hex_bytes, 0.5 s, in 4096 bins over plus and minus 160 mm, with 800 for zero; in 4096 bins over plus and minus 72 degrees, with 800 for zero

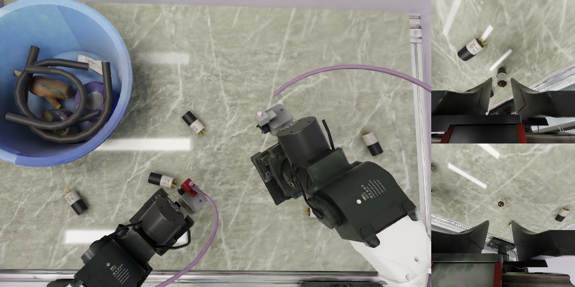R 155 553 -12, -14 97 20, 86 2 51, 56. L -107 636 -117, 19 96 20, 71 0 -71, 48. Camera 701, 3 99 10, 100 -3 0

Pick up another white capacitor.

8008008008008008005747F27FC80A7FA8007FF6F5
